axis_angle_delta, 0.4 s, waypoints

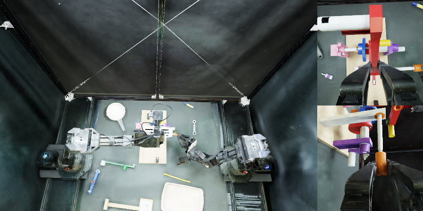R 137 -123 132, 69 71 -12, 16 1 99, 16. L 153 0 201, 59 -2 -80, -1 -100 2, 8. Camera -218 11 1249, 43 -1 -90, 2 -100 2

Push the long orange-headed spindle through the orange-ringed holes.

right position: 0.0 0.0 0.0; rotation: 0.85 0.53 0.00 0.1; gripper: 0.0
left position: -0.2 0.0 -0.5; rotation: 0.80 -0.45 -0.39 0.5; gripper: 0.0
